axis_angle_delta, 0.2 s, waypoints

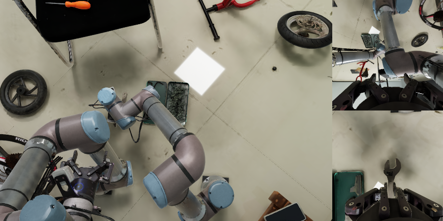R 372 219 64, 0 0 -100, 6 100 0, 20. L 130 166 623, 80 10 -59, -5 99 11, 87. Camera 113 -105 1439, 20 6 -98, 8 -100 -4

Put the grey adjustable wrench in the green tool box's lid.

right position: 0.8 -1.8 0.1; rotation: 0.15 -0.28 -0.95 0.1; gripper: 0.0
left position: 0.0 0.0 0.0; gripper: 8.8
